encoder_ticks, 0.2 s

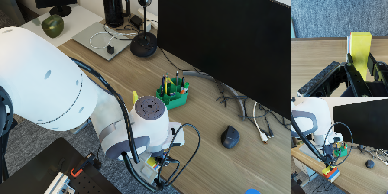R joints 12 14 -17 -145 18 163 -24, 479 -61 113, 11 2 -99, -5 100 2, 29. Camera 204 -279 887, 46 43 -78, 69 -73 0
2182,2207,1855,401,2249,3907,1778,29

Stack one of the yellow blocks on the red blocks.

2193,2190,1852,363,2247,3946,1788,12
